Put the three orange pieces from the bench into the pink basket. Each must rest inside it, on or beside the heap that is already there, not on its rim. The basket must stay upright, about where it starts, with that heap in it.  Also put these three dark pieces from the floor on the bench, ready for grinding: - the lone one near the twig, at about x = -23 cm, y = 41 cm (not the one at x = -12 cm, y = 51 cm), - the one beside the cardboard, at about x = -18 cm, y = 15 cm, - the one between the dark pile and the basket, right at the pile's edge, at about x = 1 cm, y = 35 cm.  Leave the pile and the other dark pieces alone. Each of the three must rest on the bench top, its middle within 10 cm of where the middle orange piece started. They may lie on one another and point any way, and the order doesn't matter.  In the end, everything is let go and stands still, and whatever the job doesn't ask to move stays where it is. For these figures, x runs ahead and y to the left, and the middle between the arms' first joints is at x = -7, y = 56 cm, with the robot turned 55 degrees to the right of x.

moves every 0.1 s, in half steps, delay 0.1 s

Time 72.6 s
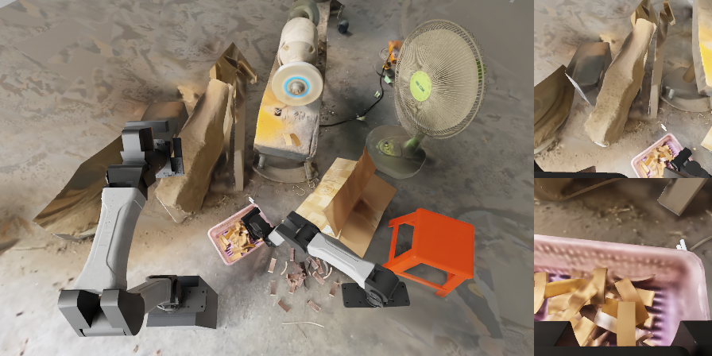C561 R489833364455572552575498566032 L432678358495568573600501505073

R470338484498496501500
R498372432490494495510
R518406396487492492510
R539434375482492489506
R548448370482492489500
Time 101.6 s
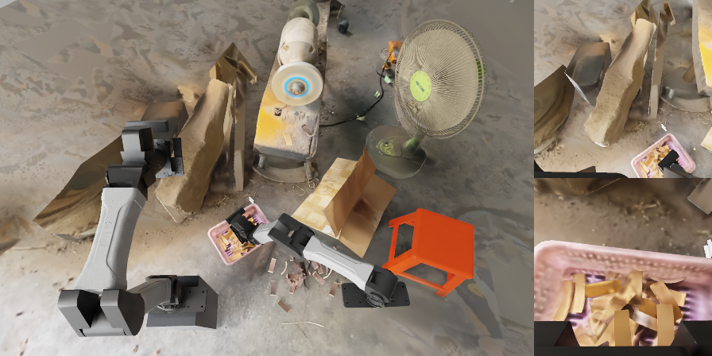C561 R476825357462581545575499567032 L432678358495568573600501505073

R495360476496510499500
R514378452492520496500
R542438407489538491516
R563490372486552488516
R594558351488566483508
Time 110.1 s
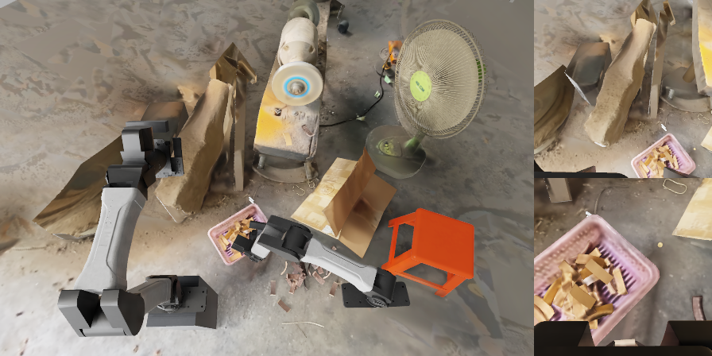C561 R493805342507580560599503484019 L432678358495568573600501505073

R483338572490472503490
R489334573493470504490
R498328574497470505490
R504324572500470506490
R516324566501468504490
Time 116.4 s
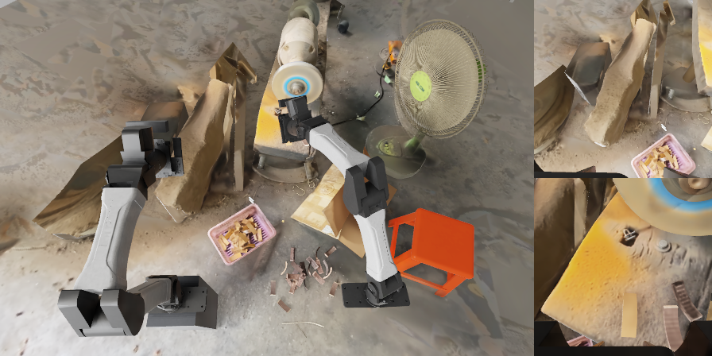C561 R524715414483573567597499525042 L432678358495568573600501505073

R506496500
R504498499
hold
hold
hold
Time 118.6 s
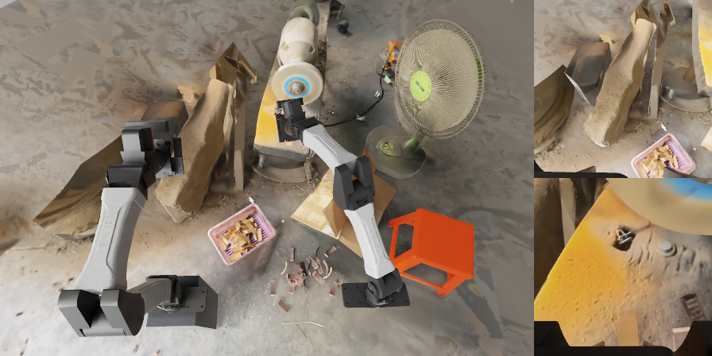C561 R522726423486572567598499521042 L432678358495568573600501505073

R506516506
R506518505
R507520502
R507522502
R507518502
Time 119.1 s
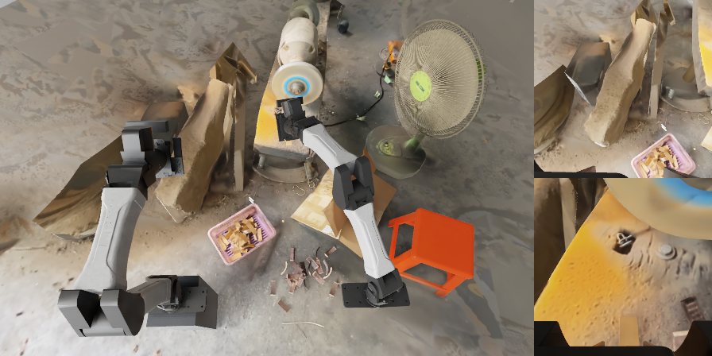C561 R522726424486572568598499521042 L432678358495568573600501505073

R504512501
hold
R496494501
R496492501
R496492501
R496494501
R496494501
R498494501
R498494501
R498496501
R498496501
R498496501502500499460
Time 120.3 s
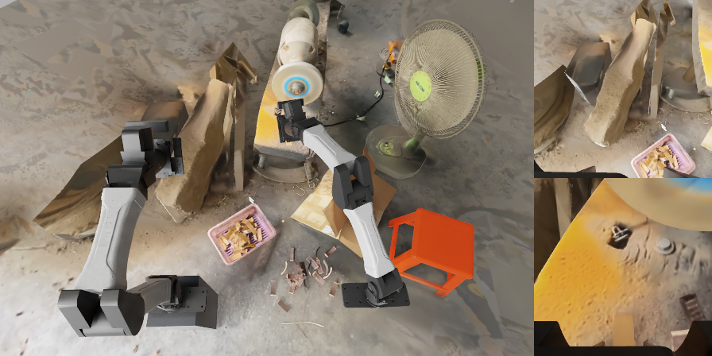C561 R523728424487573567598499521042 L432678358495568573600501505073

R498496501503500501460
R498496501503500501472
R498496501503500501482
R498496501501500502482
R498496501503500501482
R498496501
hold
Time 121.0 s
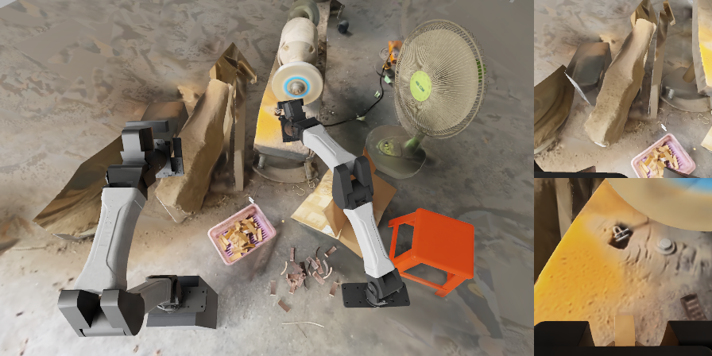C561 R523728424486573567598499521019 L432678358495568573600501505073

hold
hold
hold
hold
hold
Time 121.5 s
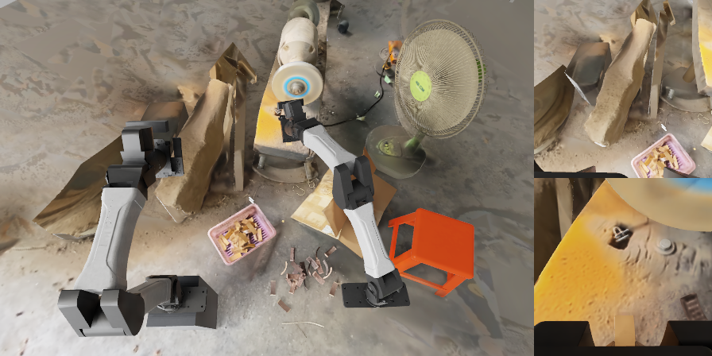C561 R523728424486573567598499521019 L432678358495568573600501505073

R497460505505500503490
R497422509513500507490
R496402508515500508490
R495386504517500507490
R497368490518500509490
R503364476515500508490
R490388447511496507490
R473410427508492506490
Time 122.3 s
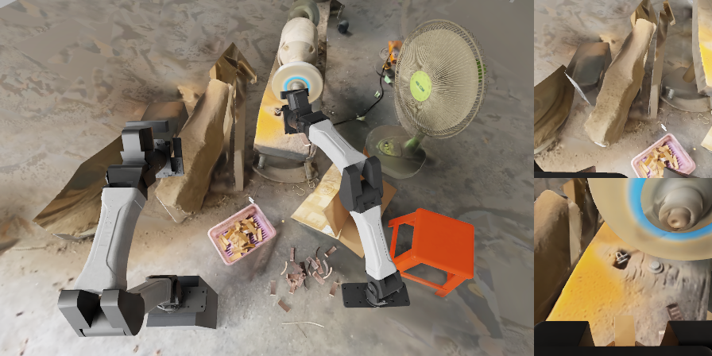C561 R524710422483566573598501521019 L432678358495568573600501505073

R446456393503486503490
R418488372501482504490
R408538372497480503490
R412570385494484502490
R423618415492490500490
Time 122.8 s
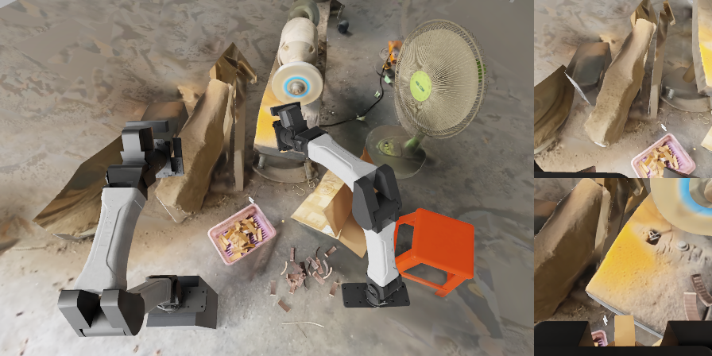C561 R511711395473569567593501536019 L432678358495568573600501505073

R436654434488494495490
R441660458492498496490
R442674470492498494490
R452686467489500493490
R457684469489502493490
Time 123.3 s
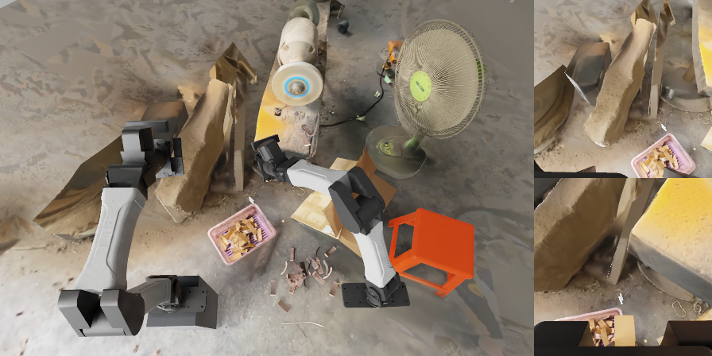C561 R500740383471575559590501543019 L432678358495568573600501505073

R465678467492502494490
R468674466494502494490
R474672464494502494490
R476670463494502495490
R477668465497502497490
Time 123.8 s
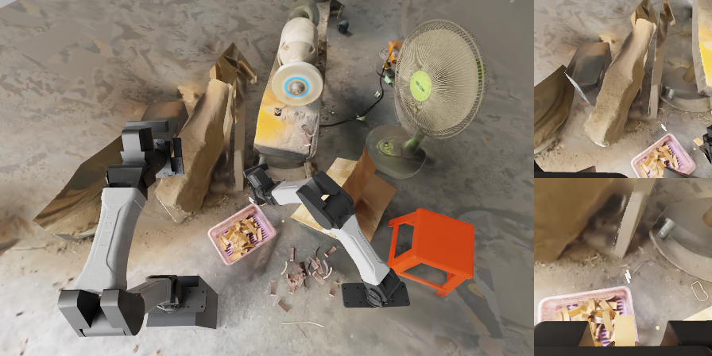C561 R497774373475582552589498545019 L432678358495568573600501505073

R476662470499502498490
R476660476
R478662477503502501490
R485662484
R491662486
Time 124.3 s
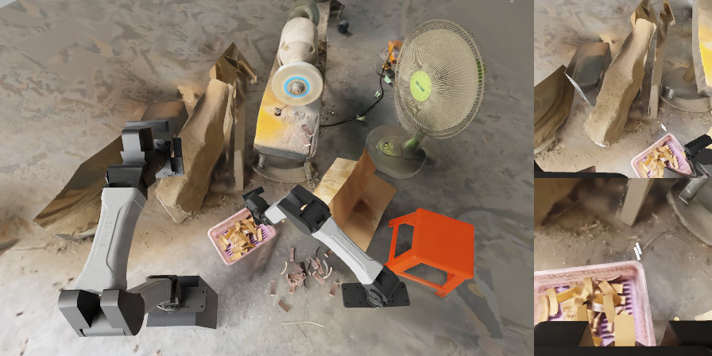C561 R495807365476584549588497547019 L432678358495568573600501505073

R494644494505506503490
R495628497506506505490
R496598501506506505490
R497578503506506505490
R499560503505504503490
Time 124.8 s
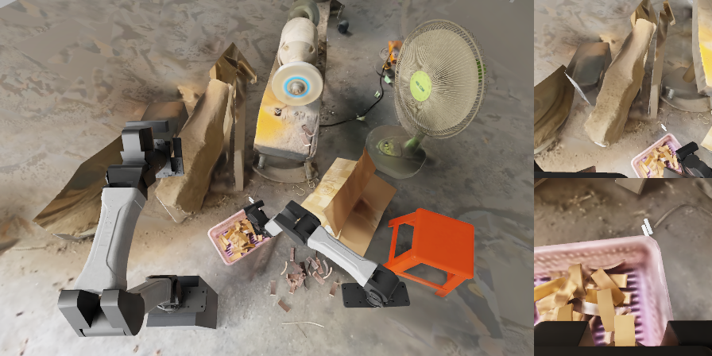C561 R495829364475583550588498547019 L432678358495568573600501505073

R501552502505504503490
R507546496
R512544492
R514540491
R512536492
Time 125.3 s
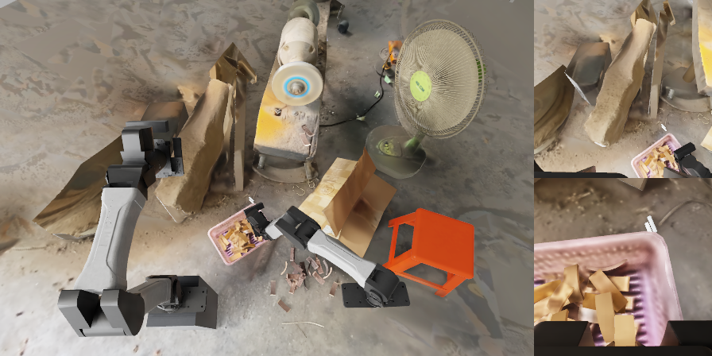C561 R494835365473581552588499547019 L432678358495568573600501505073

R510530493501504497514
R510526493499504498514
R512524492499504498514
R512524492
R513526490
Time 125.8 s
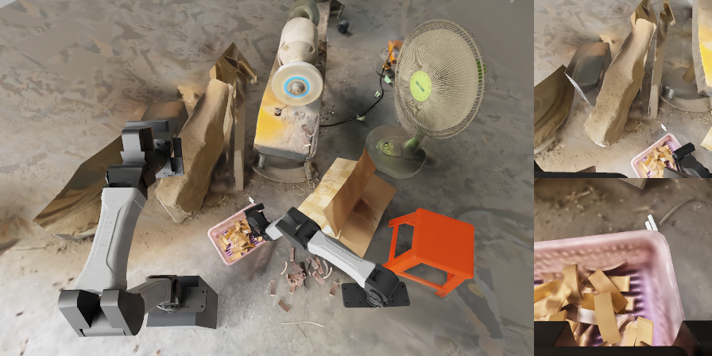C561 R494836365473581552588499547033 L432678358495568573600501505073

R513526490
R513522490
R512516492
R503506497
hold
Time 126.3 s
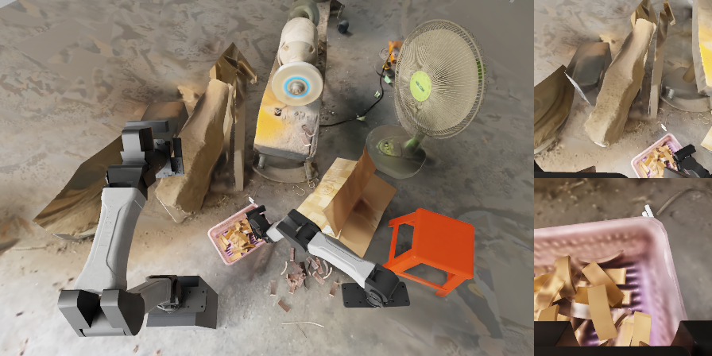C561 R496839363475582552589499545032 L432678358495568573600501505073

R495496504
hold
R503502495
R503502495
R505502494
R505502494
R505502494
R505502494
R505502494
R505502496
R505502496
R483470514503500501500
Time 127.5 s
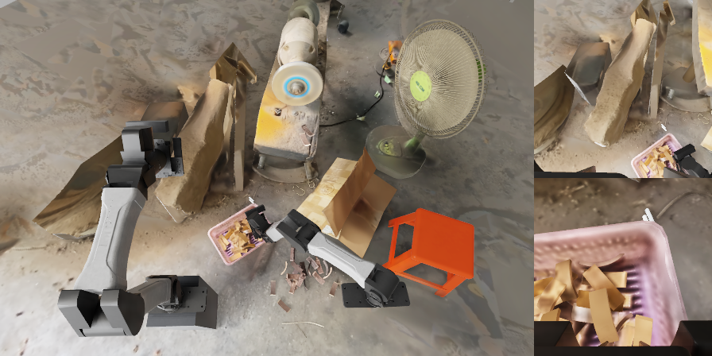C561 R495839364474581553589499545032 L432678358495568573600501505073

R461438531506500506500
R461418531506500505500
R452396536506500506500
R453362538507502508500
R460344533507502508500
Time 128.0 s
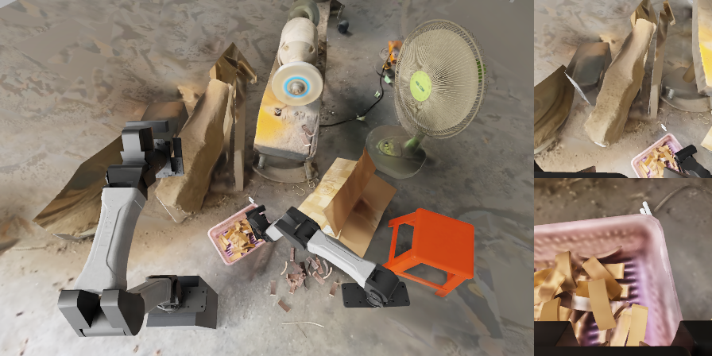C561 R497833362477584550589497545032 L432678358495568573600501505073

R503350516506512505500
R535366504508520504500
R584402487509534503510
R614432481512546505510
R629464470514552506506
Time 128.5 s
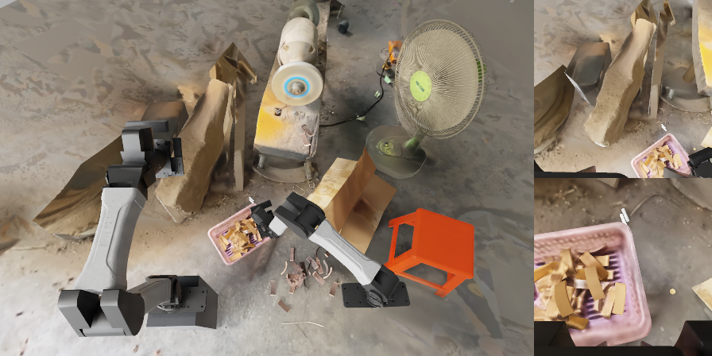C561 R508814354487587548592492538040 L432678358495568573600501505073

R630480474519556507500
R623498470523554507500
R611510467527552506500
R599520469530548509500
R605534459530548508500
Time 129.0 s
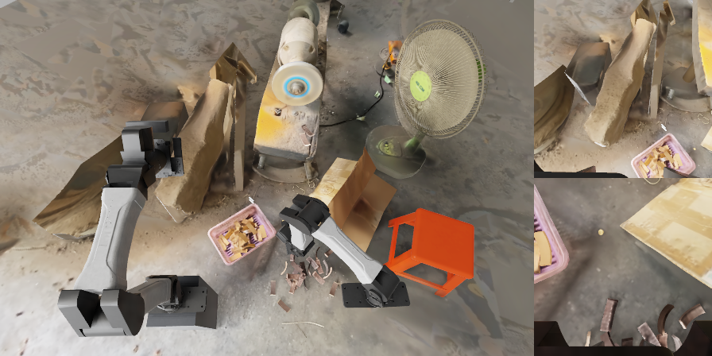C561 R543816335512585551598482508042 L432678358495568573600501505073

R615542460529550506500
R621544465531552505500
R598548499535554510500
R575552527536556516500
R540548555535548518500
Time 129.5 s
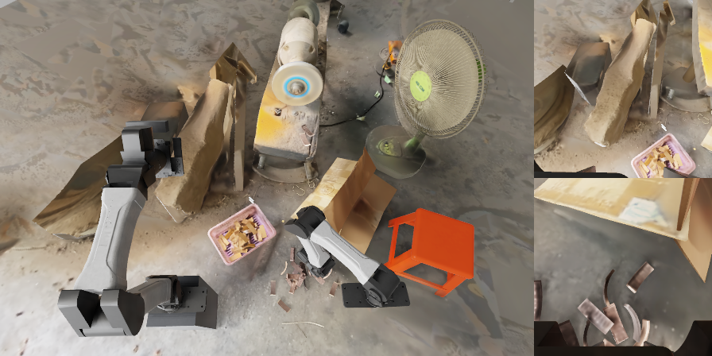C561 R571828321533580550594475478042 L432678358495568573600501505073

R510546574536540520500
R495534577531528520500
R494528567526522517500
R498518549521516512500
R499512536516512510500
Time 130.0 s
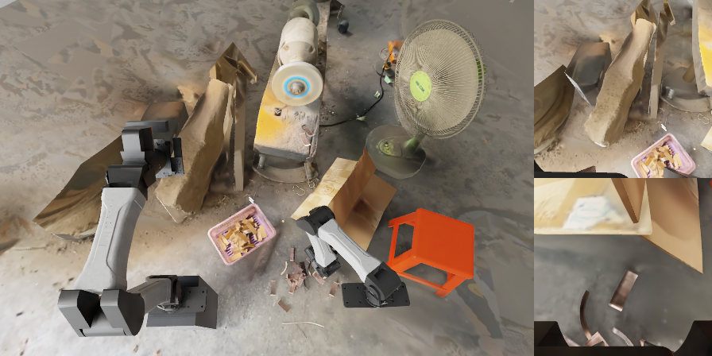C561 R575836328538576552590484459042 L432678358495568573600501505073

R495504531513508507500
R491502530513506507500
R491500530513506507500
R492500528511504507500
R493500525511504507500
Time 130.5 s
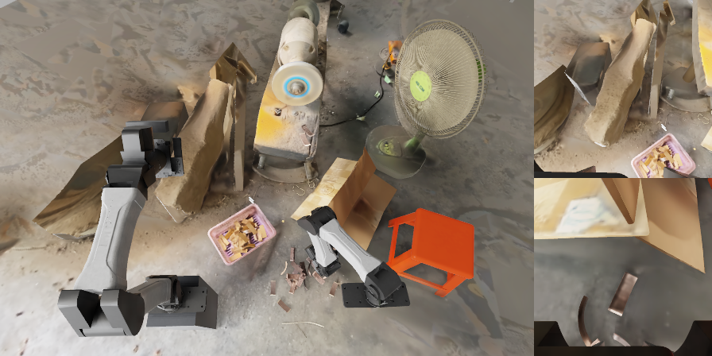C561 R575837329539576553589485456042 L432678358495568573600501505073

R493500525511504507500
R492500521510502505500
R492498515508502504500
R495498510
R499498504
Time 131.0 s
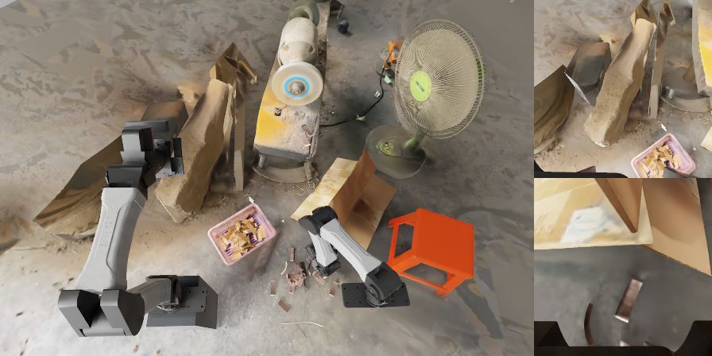C561 R574837332537574555588490454042 L432678358495568573600501505073

hold
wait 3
R503506501
R507514502500504500500
R511524507503508501500
R517532507503510501500
